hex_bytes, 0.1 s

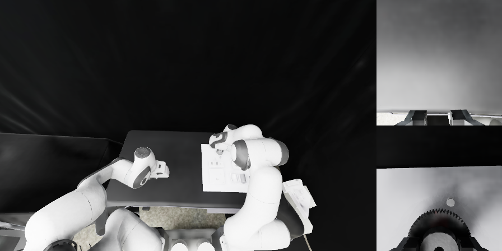R 267 1047 656, -13 99 0, 99 13 -1, 33. L -200 888 364, 0 100 0, 100 0 2, 20. Camera 1089, 1 75 66, 100 -1 0

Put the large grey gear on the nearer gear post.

80080081D7CF8057FEFFF800800800800800800B7E
